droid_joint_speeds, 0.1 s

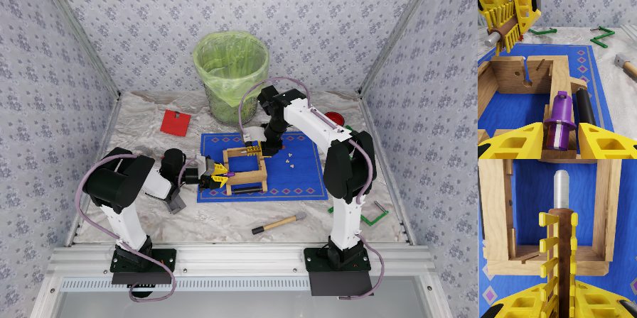R joints 26 116 101 -71 -15 -69, 345 -84 125, -5 26 -97, 99 12 -2, 15. L joints -20 108 26 62 62 18, 267 53 87, 11 -98 -18, -99 -12 0, 24. Camera -112 -2 853, 50 0 -87, 0 -100 -1

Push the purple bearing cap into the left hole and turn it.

[0.00, 0.00, 0.00, 0.00, 0.00, 0.00, 1.00, 0.08, 0.02, 0.14, -0.31, 0.17, 0.13, 0.75]
